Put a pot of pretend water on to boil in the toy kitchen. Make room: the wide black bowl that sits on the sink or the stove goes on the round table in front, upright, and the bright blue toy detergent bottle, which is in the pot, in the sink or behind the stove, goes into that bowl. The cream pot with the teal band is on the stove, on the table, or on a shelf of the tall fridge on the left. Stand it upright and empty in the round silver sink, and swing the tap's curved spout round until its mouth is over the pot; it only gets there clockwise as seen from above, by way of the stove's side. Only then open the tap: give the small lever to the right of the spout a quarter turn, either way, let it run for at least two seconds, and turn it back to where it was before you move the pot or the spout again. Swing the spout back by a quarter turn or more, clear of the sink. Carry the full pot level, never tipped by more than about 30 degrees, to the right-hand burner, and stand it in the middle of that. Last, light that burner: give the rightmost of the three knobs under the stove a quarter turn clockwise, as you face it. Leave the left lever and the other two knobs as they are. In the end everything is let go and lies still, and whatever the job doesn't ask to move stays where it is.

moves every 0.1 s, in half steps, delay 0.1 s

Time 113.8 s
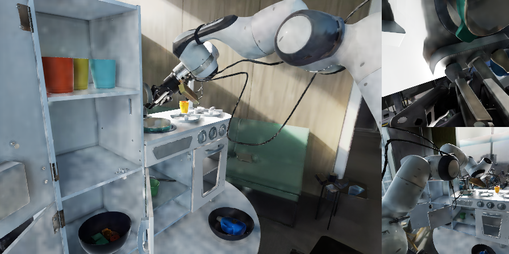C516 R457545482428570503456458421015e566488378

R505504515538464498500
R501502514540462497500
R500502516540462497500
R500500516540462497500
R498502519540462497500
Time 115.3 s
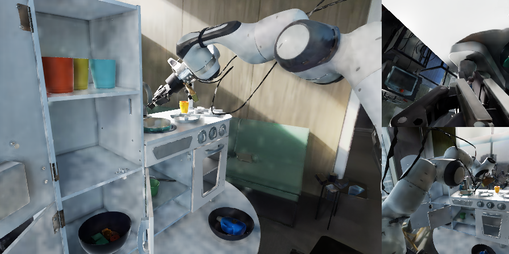C516 R458545487428570502527531409015e568493383

R490500521541462499500
R488500519541462499500
R488500519541462499500
R486500519541462499500
R485500518541462499500
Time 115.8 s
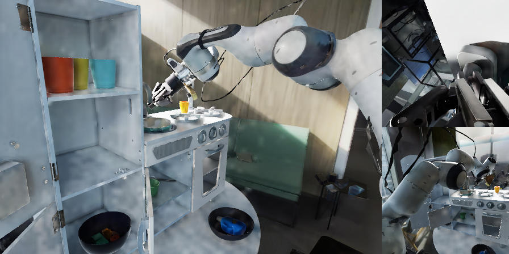C516 R457545488428569502546549426015e567496385

R483500518543462499500
R482500518543462499500
R485500514531472499500
R488502511516484500500
R490502508508492500500
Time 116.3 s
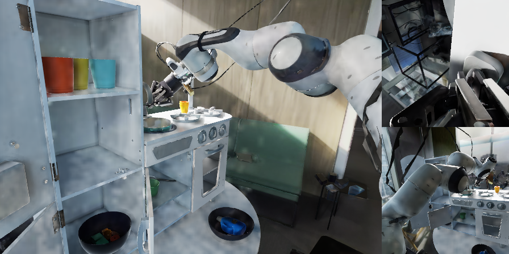C516 R455544490428569503560563451015e566500387

R492502508
R491502506
R493500504
R492502502
R492502502
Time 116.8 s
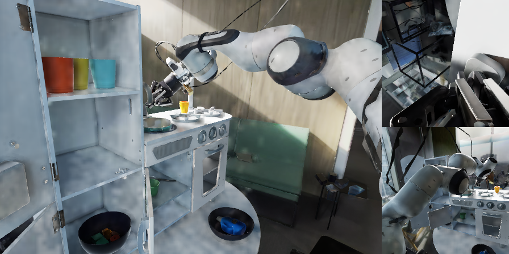C516 R455545491428569502561565454015e566502388

R494500499
R496500499
hold
hold
hold
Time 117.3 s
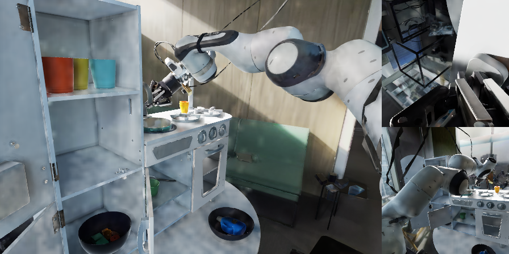C516 R454545491428569502561565455015e565503388

hold
hold
R502500502500502498510
R502500502500502498510
R502500502500502498508
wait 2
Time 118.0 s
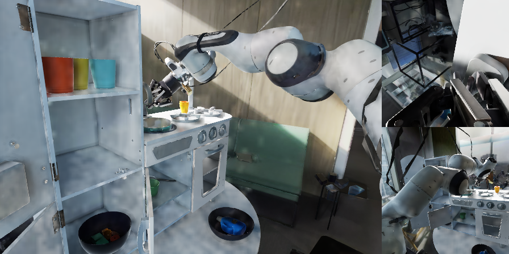C516 R454544491428569503561565455026e565503388

hold
hold
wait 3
R516490497
R531480493
R549456491496504501500
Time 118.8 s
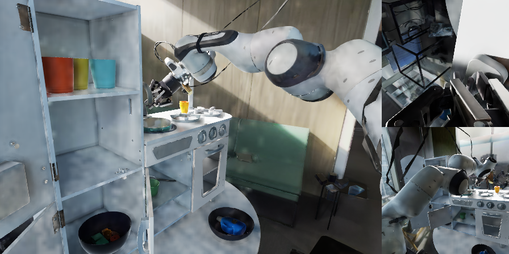C516 R455544492428570503561565454026e566502388

R563438488490508502500
R558422483480520504505
R546416478473530506505
R533416472467538507508
R527420472465540508500
